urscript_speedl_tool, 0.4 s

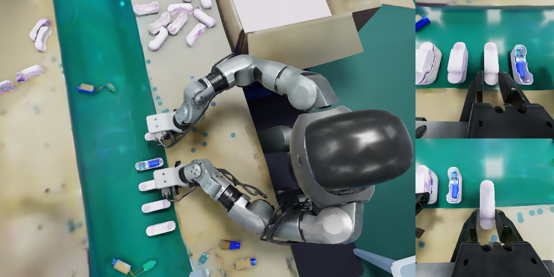R -134 812 198, -55 83 -13, -20 2 98, 25. L -141 835 48, -74 66 -15, -21 -1 98, 25. Camera 864, 0 98 22, 100 0 0

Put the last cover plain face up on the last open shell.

speedl(in_tool([0.017, -0.018, 0.012, -0.03, 0.00, 0.04]), a=5) # right
rq_move(255) # right
speedl(in_tool([0.000, 0.000, 0.000, 0.00, 0.00, 0.00]), a=5) # left
rq_move(255) # left
